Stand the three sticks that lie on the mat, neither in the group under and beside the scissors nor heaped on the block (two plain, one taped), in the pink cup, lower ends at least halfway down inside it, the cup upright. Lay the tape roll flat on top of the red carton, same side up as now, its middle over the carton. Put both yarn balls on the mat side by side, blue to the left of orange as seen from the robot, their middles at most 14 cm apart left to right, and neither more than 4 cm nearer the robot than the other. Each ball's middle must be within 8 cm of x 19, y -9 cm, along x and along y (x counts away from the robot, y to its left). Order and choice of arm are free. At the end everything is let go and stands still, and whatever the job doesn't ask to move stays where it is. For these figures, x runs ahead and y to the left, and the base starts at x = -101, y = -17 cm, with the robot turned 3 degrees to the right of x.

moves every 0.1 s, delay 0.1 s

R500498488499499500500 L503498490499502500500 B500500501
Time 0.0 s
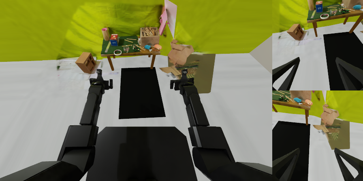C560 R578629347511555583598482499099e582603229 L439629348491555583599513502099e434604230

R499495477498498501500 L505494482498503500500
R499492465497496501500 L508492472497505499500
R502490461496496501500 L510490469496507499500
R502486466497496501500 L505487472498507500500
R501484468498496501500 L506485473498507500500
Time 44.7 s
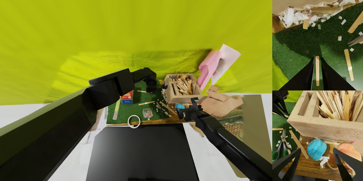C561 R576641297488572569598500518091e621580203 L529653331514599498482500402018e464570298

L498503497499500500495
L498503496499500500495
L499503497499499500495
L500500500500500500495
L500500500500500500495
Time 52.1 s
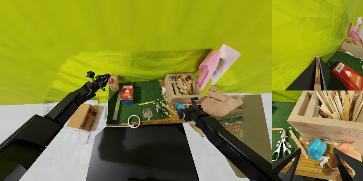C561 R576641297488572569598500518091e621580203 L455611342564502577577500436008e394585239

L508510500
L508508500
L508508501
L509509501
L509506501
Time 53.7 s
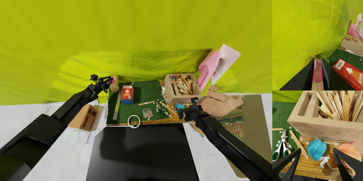C561 R576641297488572569598500518091e621580203 L457617342564502576576500436026e396587241

R501507500 L521484491496503505500
R501509500 L534479485496507508500
R500509501 L536490481493508512500
R500508503 L536497481492509514500
R499508504 L533497484493509514500
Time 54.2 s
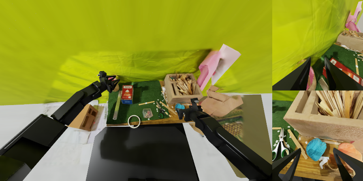C561 R577643297488572569598499518091e621580203 L470616338568523570571504430037e397587242

R499508503 L531497488494508514500
R498509502 L531498489494508514500
R498509501 L531502487493509514500
R498508502 L535503487493509513500
R498508502 L534504488493508513500
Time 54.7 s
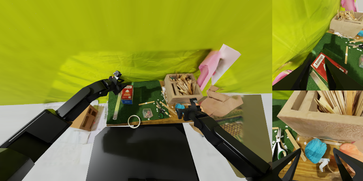C561 R577645298488572569598500517091e620582204 L482620332564554555559510420037e399586249

R498508502 L533506488492508513500
R498507502 L532507488492508514500
R497507502 L531508489492508514500
R498506502 L531510489492508513500
R497506502 L529513490492508514500
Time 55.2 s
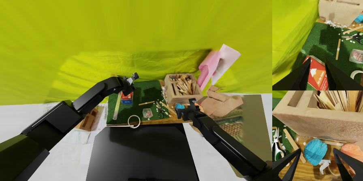C561 R577647299488572569599500517091e619583205 L497625325552577537545512412037e410588261

R498506502 L527516490491507514500
R498506502 L528516490490507514500e535504523
R498506502 L527517489490507514500
R498506502 L528518490490507514500
R498505502 L527521489490507514500
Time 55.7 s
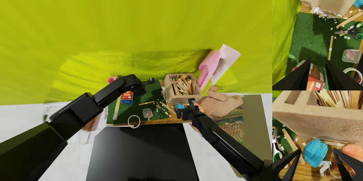C561 R577648299488572569599500517091e618583206 L510632320531593517530507405037e426590273

R498505502 L528522490490506514500
R498504502 L520518491493504509500
R498504502 L517517493496502505500e519493514
R498504501 L514517493497500503500e514493512
R498504501 L510517496499501504500
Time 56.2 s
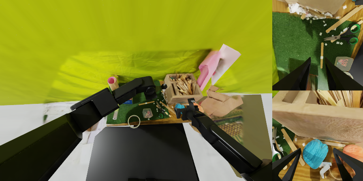C561 R577649300488572569599500517091e618584206 L523640315517599504521501402037e442588281

R498504501 L511515494498501502500
R497503501 L510508494
R498502501 L506507497
R499502501 L503509498e503496505
R500502501 L505510497e505495506
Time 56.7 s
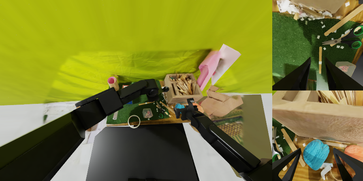C561 R576650300488572569598500517091e618584206 L526645313514599503521500402037e447587283

L505507497
L504504499
R500501500 L505505497
R500501500 L505506497
R500502501 L504507497e504497504
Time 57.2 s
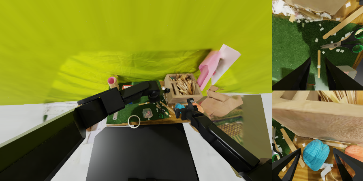C561 R576650300488572568598500517091e618584207 L529647312514599502520500402037e449586284

L502505497e502496504
L498503499
L499500502
L499501500
hold
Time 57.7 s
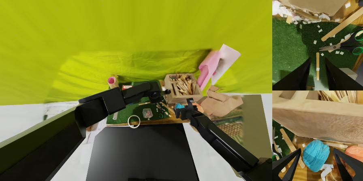C561 R576650300488572568598500517091e617585207 L530649312514599503520500402037e450585285

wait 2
L498501501
hold
L500504499500499500495
L502508498500499500495
L501510498500500501495
L502510496499500501495
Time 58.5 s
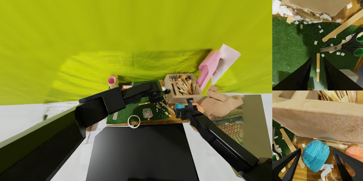C561 R576650300488572568598500517091e617585207 L530650312514599503522499402032e450585285

L504508496500500500495
L504508496500500500495
L502509495500500500495
L502508495500500500495e503499501
L502507493499501501495e503499502
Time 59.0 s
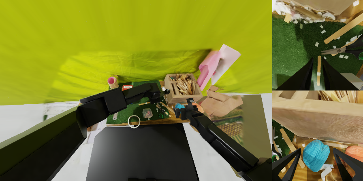C561 R576650300488572568598500517091e617585207 L530652313514599503523500403023e451585285

L501506493499502501495
L500505495499500500495
L500505496499500500495
L499505496499500500495
L499505497499499501495
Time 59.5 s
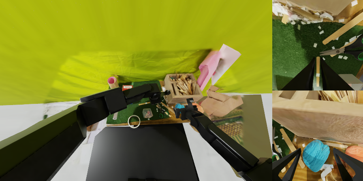C561 R576650300488572568598500517091e617585207 L531653312514599503521500402014e452585286

L499505497499499501495
L500500500500500500495
L500500500500500500495
L500500500500500500495
L500500500500500500495
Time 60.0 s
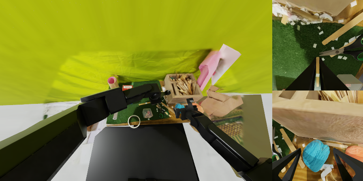C561 R576650300488572568598500517091e617585207 L531653312514599503521500402008e452585286

L500500500500500500507
hold
hold
hold
R500500499500501500495
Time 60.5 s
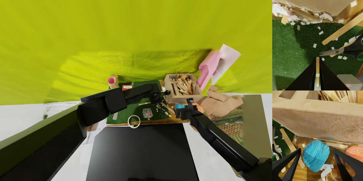C561 R576650300488572568598500517091e617585207 L531653312514599503521500402008e452585286

R500500500500501500495
R499500499500500500492
R499500499501500501492
R499500499500500500492
R500500500500501500492
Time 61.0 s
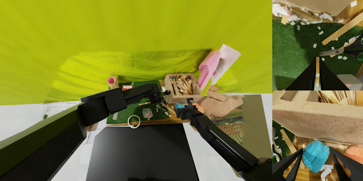C561 R576650301488571569598500517079e617585207 L531653312514599503521500402008e452585286

R500499501501500500492
R499499500500500500492
R501499500500500500492
R500499501501500500492
R501499501500500500492
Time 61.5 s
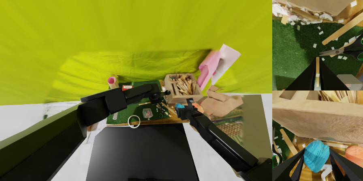C561 R576650301488571569599500517064e617585207 L531653312514599503521500402008e452585286

R500500500500500500495
R500500500500500500495
R499495494500500500506 L498486502501499498500
R497490488 L496472505502498496500
R488485483 L499459506506497489500
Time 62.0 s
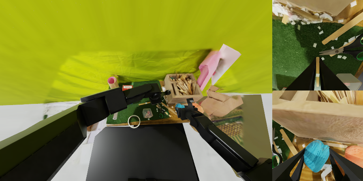C561 R575650300489571569599500516064e617585206 L531650312514599503522500402008e451585286

R483481484500498500500 L493458511508495486500
R483481491501497501500 L493466507507497489500
R475481496501497502500 L493468504508497488500
R470483496500497500500 L493465505509496485500
R472486497501497502500 L491474503506497489500
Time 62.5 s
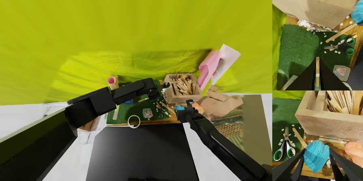C561 R570643295489573568598497518064e617584203 L529634316533593516530505405008e438585284

R467487502502497504500 L487475506507496490500
R467487506501497501500 L488469508509495486500
R470488508501497502500 L490474504507497490500
R469486512503497503500 L484476506507496491500
R469489512501498501500 L484471508509495486500
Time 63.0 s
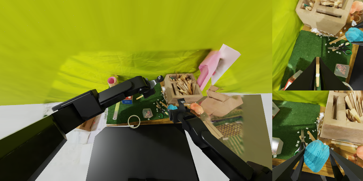C561 R557640295486573567598499522064e611590205 L523623319548583529539509408008e426586278

R472491510501498502500 L485477505507496490500
R469490513502497503500 L480480506506495491500
R470492514502497501500 L481473508509495487500
R473493513502498502500 L484478505507497491500
R473497513501498501500 L477482507506496492500
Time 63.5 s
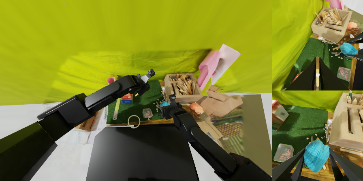C561 R544636300482572568597500526064e604596211 L516613323560568542548511413008e416586271

R474502514499498499500 L477476509509495487500
R476501513 L480482505506495491500
R476501515501498501500e479512514 L476486505505495491500
R475505516500497499500 L476478508509495486500
R479505514 L479484504506496491500
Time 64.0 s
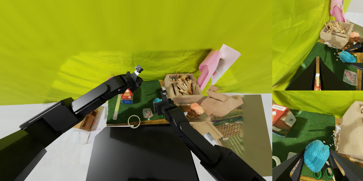C561 R533636305480572567596500529064e595601217 L507604328568549555557511419008e407585263

R478503518 L474489505505495492500
R476508518499498499500 L475481508508495487500
R478507515 L478488505505496492500
R479507518500498500500 L474491506505496492500
R479513519500498499500 L472485509508495486500
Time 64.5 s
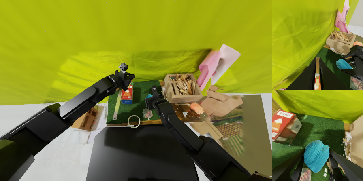C561 R522637313478571566595501531064e586605226 L496598331570530564565508425008e399584254

R481511516 L474494507505495492500e491501482
R482510517 L471499508504494494500e492501482
R483515519499498499500 L469491510507494488500
R485513517 L474495508505495492500
R489509513 L469500510503495496500
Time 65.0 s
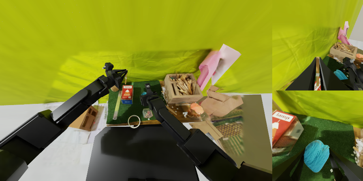C561 R514642321477571566594500533064e579607234 L484593335569508572572503431008e395583246

R492512509 L467495510504497493500
R491514509 L460495512504496494500
R493508508 L470500510502496498500
R494506507 L477501507
R494507506 L480499505
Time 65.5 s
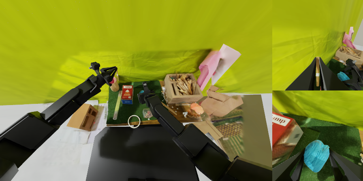C561 R511645326477572566594499533064e575607238 L471591339566498576576500434008e390580243

R494506506 L475498507
R495505506 L476497508
R496503504 L487496505501499500500
R496504503 L489495505e498499498
R495503504 L490495505
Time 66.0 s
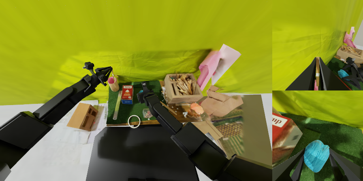C561 R510647327477572566594499533064e574607240 L463592340566498575575499434008e387577242

R496504504 L488496505
R496503504 L490499503
R497503503 L491497503
R496503504 L490498503
R496503505 L491497503
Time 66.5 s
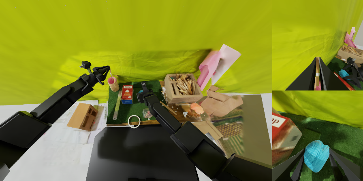C561 R510649328477572566594499533064e573607240 L460592341565498576576499435008e386576242

R496503505 L491497503
R497502503 L493497503
R497501502 L496496503
R497501502 L497495502
R497501502 L497495502
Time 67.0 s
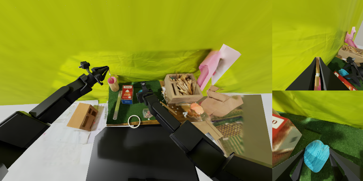C561 R509649329477572566594499533064e573607241 L458593341565498576576499435008e386576242

R498501502 L498495502
L498496501
L499497501
L500497501
L501498501
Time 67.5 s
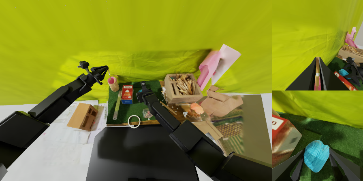C561 R509649330477572566594500533064e572607242 L457592342565498576576499435008e386575241

L501498501
hold
hold
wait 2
R500500500500500500514 L501511501
R500500500500500500514 L502523501
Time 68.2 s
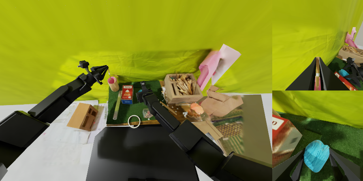C561 R509649329477572565594500534066e572607242 L457591342565497576576499435008e386575242

R500500500500500500510 L500538502
L502543500
L503542499
L501530499
L501526499
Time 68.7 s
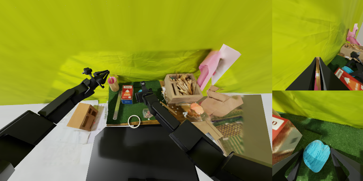C561 R509649329477572565594500534076e572607242 L456604343564496577577500436008e389579243

L503522498
L504523498
L505519498
L504516499
L504515499
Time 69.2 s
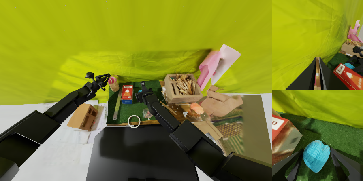C561 R509649329477572565594500534076e572607242 L455611343564497577577500436008e391581244

L504514499
L505514498
L505514498
L505511498
L505509498
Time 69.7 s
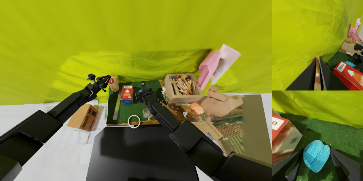C561 R509649329477572565594500534076e572607242 L455615343564497577577500436008e392582244

L505506498
L505505498
L505505498
L505505498
L504504498
L502503499
L500502500
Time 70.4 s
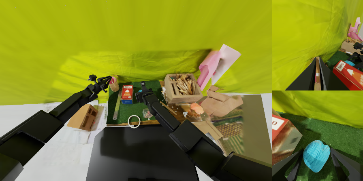C561 R509649329477572565594500534076e572607242 L456616343564497577577500436008e393582245

hold
hold
hold
hold
R504493489 L501500500500500499531
R509485478 L501500500500500499531
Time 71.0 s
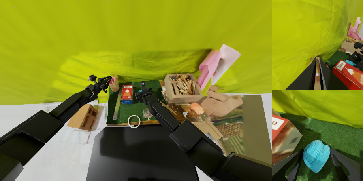C561 R509649329477572565594500534076e573607241 L456616343564497576577500436013e393582245

R514478471502501501500 L503495495499499501520
R520482466 L504490490498499502500
R520482467500502500500 L508483483498501500500
R522479472 L509489476495500502500
R524479473501502500500 L506492475493498505500
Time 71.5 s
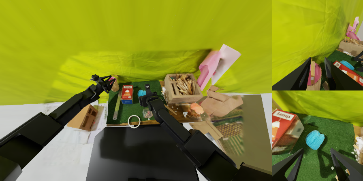C561 R515641317478572565595501532076e580607231 L461615339564503576577499436037e392582242

R529481474 L510491472492499504500
R531482476501502500500 L513493472492500504500
R535483479502503500500 L511496473492499505500
R536485480501503500500 L510499474492499505500
R536488480500503500500 L512501473491500504500
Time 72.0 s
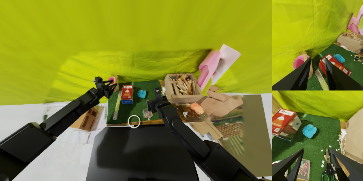C561 R527633307480572567596500530076e591603221 L465615329560522577579498439037e389581235

R539488483501503500500 L511504474491499505500
R539488484 L511504474492499505500
R541490486500503499500 L513508472491500505500
R541492488500503499500e525480476 L514509472490500505500
R540493489e525479476 L513508474491500505500
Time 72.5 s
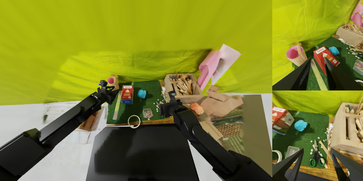C561 R544629300482572567597501526076e605595211 L468618319553541574582498443037e389582230

R542495489500503499500 L514508474491500505500e507509488
R543496491501503498500 L515510473491499505500e510511488
R542497493501503498500 L516509474491498503500
R542500492 L514510475491499504500
R543501494500502498500 L514511476491499505500
